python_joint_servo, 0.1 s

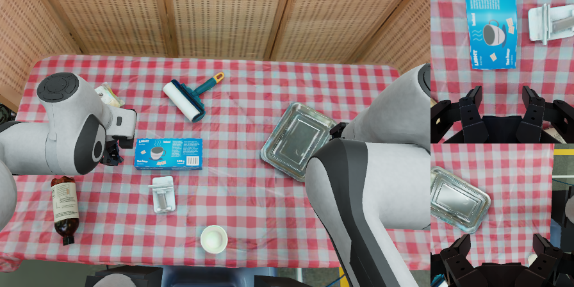R joints 1 -41 1 -154 -1 113 46, 328 -247 308, 0 -2 -100, -100 -1 1, 85. L joints 1 -8 2 -156 0 148 45, 403 269 135, 1 -1 -100, -100 -5 -1, 56. Camera 161 -8 874, 35 1 -94, 7 -100 1
right.servo_j([0.009, -0.714, 0.013, -2.684, -0.011, 1.967, 0.796])
right.gripper.move(0.085)
left.servo_j([0.024, -0.144, 0.032, -2.722, -0.002, 2.589, 0.786])
left.gripper.move(0.056)

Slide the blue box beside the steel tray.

left.servo_j([0.031, -0.016, 0.038, -2.669, 0.006, 2.658, 0.773])
